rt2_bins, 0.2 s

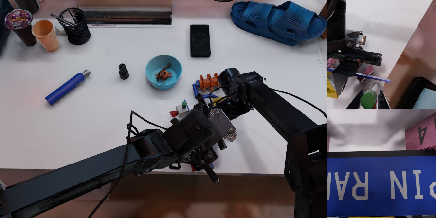R 335 -36 76, -29 74 -61, -93 -37 0, 34. L 263 -80 163, 32 -50 -81, -83 -55 1, 12. Camera 17 -3 843, 46 5 -89, 5 -100 -3

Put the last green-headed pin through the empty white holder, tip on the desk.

0 128 128 128 128 128 128 188 128 128 123 128 128 128 255
